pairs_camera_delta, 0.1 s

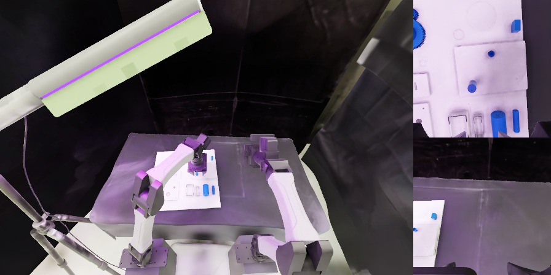R 224 117 786, -2 -11 99, 100 0 2, 74. L -44 195 859, 5 48 88, 100 -1 -5, 44. Camera 882, 1 -68 -74

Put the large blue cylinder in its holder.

R: position x=+0 y=+0 z=+0 | L: position x=+24 y=+21 z=-16 rotation rx=-3.1 ry=-2.0 rz=-2.1 grip=-1
